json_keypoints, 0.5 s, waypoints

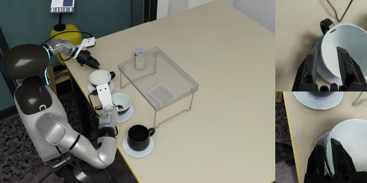R 270 34 65, 31 79 -52, 95 -27 14, 10. L 324 242 100, 63 -49 -60, -48 -86 20, 27. Camera -50 -730 1020, 36 58 -73, 85 -52 1
{"right": {"points": [233.8, -61.7, 128.3, 256.0, 37.9, 63.3, 284.8, 29.6, 67.5]}, "left": {"points": [248.8, 300.6, 171.8, 313.2, 221.4, 104.3, 335.8, 261.9, 95.0]}}

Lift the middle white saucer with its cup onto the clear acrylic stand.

{"right": {"points": [232.6, -61.3, 125.8, 246.5, 40.8, 59.8, 291.9, 27.8, 66.5]}, "left": {"points": [248.8, 300.5, 171.8, 313.1, 221.3, 104.2, 335.8, 261.9, 94.8]}}
